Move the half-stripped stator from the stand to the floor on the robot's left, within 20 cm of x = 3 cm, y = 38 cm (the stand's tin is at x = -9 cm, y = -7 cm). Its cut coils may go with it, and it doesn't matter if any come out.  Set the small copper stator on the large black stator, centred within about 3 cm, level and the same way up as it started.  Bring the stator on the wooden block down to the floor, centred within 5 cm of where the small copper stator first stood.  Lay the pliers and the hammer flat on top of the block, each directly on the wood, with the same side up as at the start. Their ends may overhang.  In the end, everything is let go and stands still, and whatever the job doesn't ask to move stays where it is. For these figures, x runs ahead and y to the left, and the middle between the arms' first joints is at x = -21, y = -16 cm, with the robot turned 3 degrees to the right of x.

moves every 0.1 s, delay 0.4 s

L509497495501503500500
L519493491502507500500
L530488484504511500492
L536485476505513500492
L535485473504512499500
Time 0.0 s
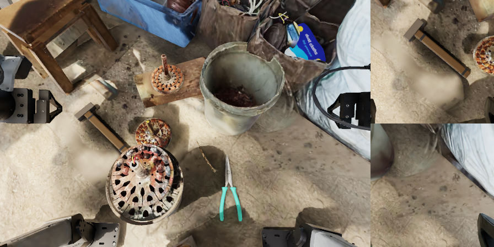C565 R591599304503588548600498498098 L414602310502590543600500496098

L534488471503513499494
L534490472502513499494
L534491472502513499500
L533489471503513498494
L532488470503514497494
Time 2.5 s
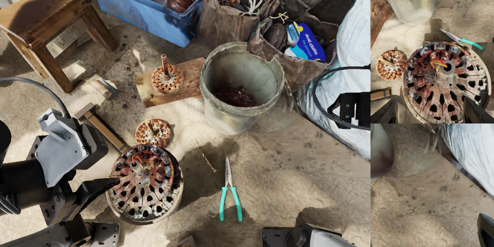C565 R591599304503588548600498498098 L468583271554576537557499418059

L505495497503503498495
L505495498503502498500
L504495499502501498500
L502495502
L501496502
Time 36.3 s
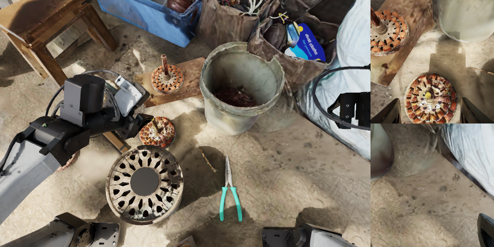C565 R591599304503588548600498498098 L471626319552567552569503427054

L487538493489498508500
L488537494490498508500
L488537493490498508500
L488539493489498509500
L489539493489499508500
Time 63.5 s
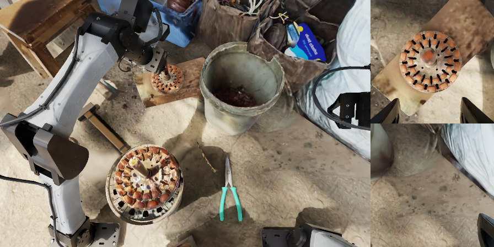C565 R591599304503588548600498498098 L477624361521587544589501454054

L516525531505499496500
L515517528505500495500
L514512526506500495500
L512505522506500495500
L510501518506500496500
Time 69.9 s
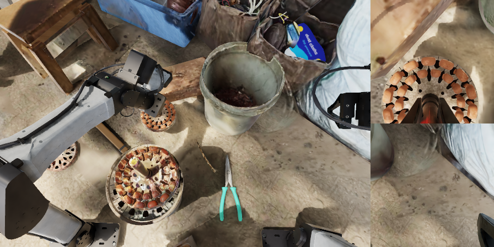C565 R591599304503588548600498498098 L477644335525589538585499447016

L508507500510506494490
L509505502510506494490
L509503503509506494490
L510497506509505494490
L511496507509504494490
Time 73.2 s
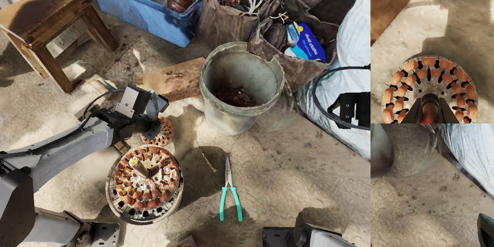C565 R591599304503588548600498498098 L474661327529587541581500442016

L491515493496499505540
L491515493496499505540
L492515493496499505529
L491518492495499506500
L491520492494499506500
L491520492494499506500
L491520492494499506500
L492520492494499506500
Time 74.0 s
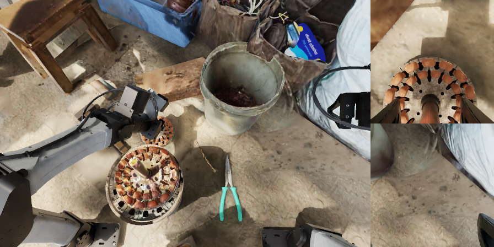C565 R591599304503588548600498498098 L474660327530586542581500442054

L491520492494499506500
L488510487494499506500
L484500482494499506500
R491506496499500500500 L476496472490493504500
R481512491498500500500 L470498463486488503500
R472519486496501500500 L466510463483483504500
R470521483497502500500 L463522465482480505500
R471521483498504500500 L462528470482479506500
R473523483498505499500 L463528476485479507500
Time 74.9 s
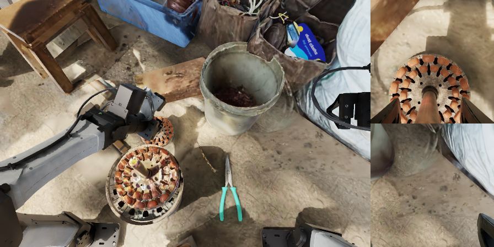C565 R590601304502588547600498499098 L472653324531585543582500443054

R474523484498506499500 L464524483487479507500
R475523484498507499500 L465522487490479506500
R484517489500507499500 L470523488490483506500
R485517489500507499500 L470523490491483507500
R483519488500507499500 L470522494492482507500
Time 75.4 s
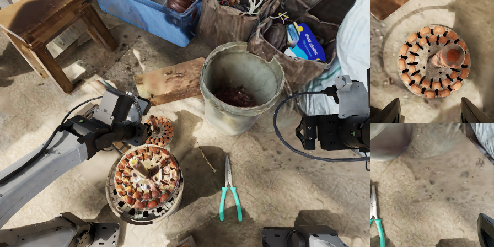C565 R575610296499591541600499504098 L464651316525588541591493460054

R477524484499506499500 L467522496492480507500
R484519488500506500500 L470521494492483507500
R485519489501507500500 L470520496493483507500
R484520488501507500500 L470520497493483507500
R478525483500505499500 L467519500494481507500
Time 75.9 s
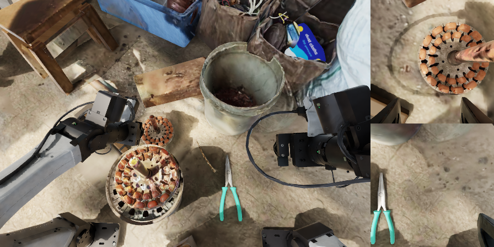C565 R564619289500593536600499504098 L456651317517589543597492479054

R485520488501505499500 L471520499493484507500
R486520488502506499500 L472519500494483507500
R484521487502506500500 L471519502494483507500
R480525482501505500500 L468519505494481507500
R486519487502506500500 L472519505494484507500
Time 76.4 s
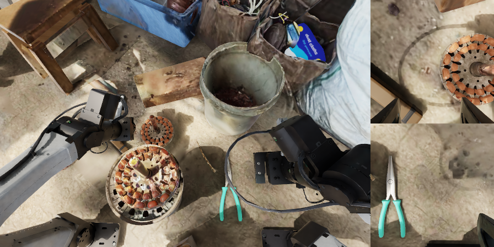C565 R554629282500595533600499504098 L449651319508588546600493497054

R487520487502507500500 L473517506494483506500
R486523485502506499500 L473515508496482506500
R482528480501505498500 L469514510496480506500
R488522487501505498500 L473515507495484506500
R488521487502506499500 L471516507496482507500
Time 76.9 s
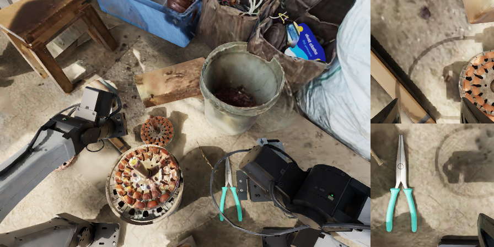C565 R546637274499595531600499504098 L442652322498588547599494514054

R488521486503506500500 L469516507496481507500
R489522484503504499500 L468516507496480507500
R491521487503505499500 L467516507496479507505
R494518491504506499500 L468516505496479507505
R495516492504505499500 L470517503496480507500
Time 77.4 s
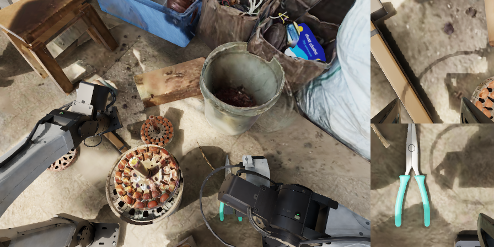C565 R538646266499596529600500504098 L435651326489587548595495532054

R498511496504505498500 L475517500495484506500
R501509499504505498500 L477517499495485506500
R503508500504504498500 L478517499495485506500
R504508500504503497500 L478518498494485506500
R504508500504502497500 L478519497494486506500
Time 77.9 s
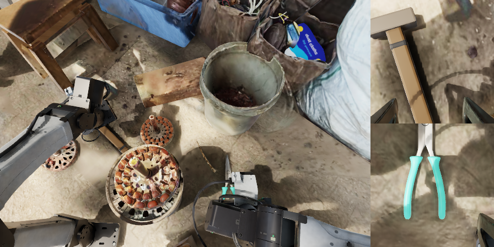C565 R533654259498596529600501503098 L426652329477586546586495551059

R505506502504502497500 L479519496494485506500
R507504503504502496500 L479519496494484506500
R507503504504501496500 L482518496493487506500
R508502504504501496500 L483518495493489506500
R508502504504501496500 L485518493493490506500
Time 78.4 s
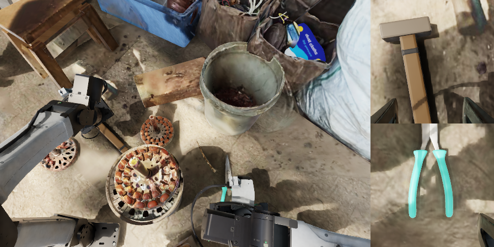C565 R531656257498595530600502500098 L422652331471585545578494562059

R508502503503501496500 L486519492492491506500
R508502503503500496500 L487519492491493506500
R508502503503500496500 L488519491491495506500
R508502503503500496500 L488518490490496506500
R508502503503500496500 L488519490490496506500
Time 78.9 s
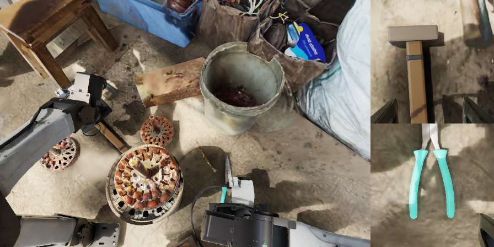C565 R531656257498595531600503499098 L420652332467583544571492570059

R508502503503500496500 L488519490490496506500
R508502503503500496500 L488519490490496506500
R507502503503500496500 L488519490490496507500
R506501502502500497500 L488519491490496507500
R505501501501500497500 L488519490490497506500
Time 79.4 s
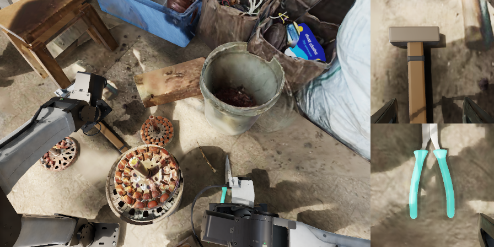C565 R531656257498595531600503499098 L420652332466583543570492571059

R505501501 L489519490490497506500
R505501500 L489519490490497506500
R505501500 L489519490490497506500
R504501500 L489519490490497506500
R504501500 L489519490490497506500
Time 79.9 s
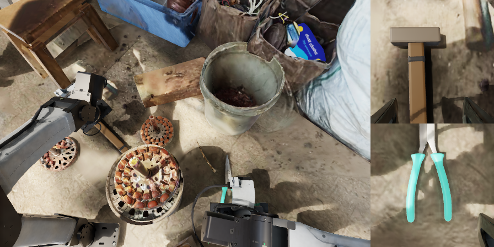C565 R532657258499594533600501499098 L420652332465583543569492571059

R504501500 L489518490490497506500
R504501500 L490516491491497505500
R504501500 L493510494494498504500
R504501500 L495505496497498503500
R503500500 L495505497497498503500
L496506497497499502500
L496506497497499502500
L496506497497499502500
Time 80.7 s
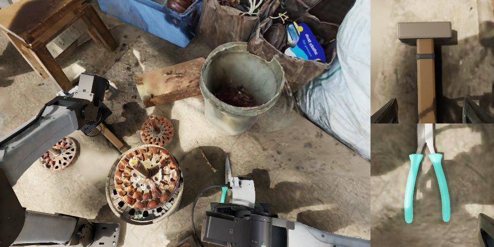C565 R532657258500594533600500499098 L418655331462584538569498573059

L496506497497499502500
L496506497497499502500
R499509500 L495515498496499502500
R498519499 L494524499496499501500
R497530499 L493535501496499500500
R493535499501501503500 L492542501496499499500
R489533500501501505500 L493544500496500499500
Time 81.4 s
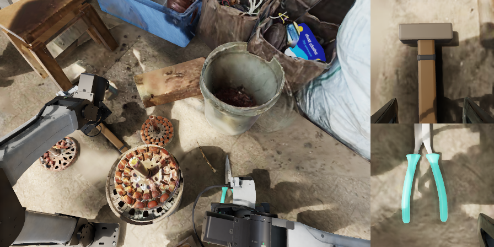C565 R533657258502594533600499499098 L418656331461584537568499573059

R486530500501501506500 L496541501497501498500
R485524501501501507500 L499533502498502498500
R485521501501501507500 L500528503499502497500
R487515501501501506500 L501523501499502497500
R488512501501501506500 L501521499498502498500
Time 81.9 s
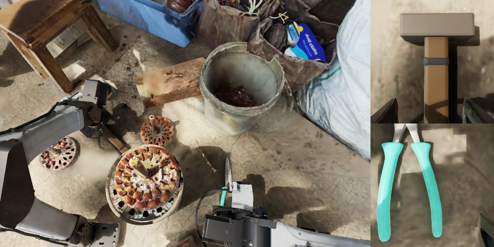C565 R536670257507594533600493499098 L414668331459586531566504575059

R500500500500500500500 L500500500500500500500
R500500500 L500500500
R503500499
R503500499
R503500499
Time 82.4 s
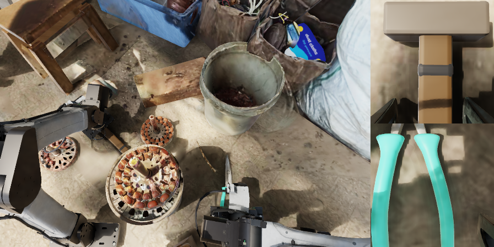C565 R534675257504594534600496498098 L413675333460586531566504575059

R503500499499500499460 L500499500500500500460
R503500499499500499460 L500499500500500500460
R502500499499500499460 L500499500500500500460
R501500499499500499460 L499499498499500500474
R501500499499500499460 L499499498499500500474
R501500499499500499460 L500499498499500500474
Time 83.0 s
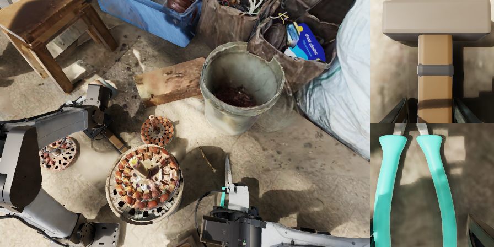C565 R534675257504594534600496498071 L413675333460586531566503575033

R497492500499500501490 L501486503502501499490
R492483501500500503490 L503472508505503499490
R489472510500494505490 L506460515507507499490
R484462519501489508490 L509449523510512500490
R482460525501487510490 L515444532512515500490
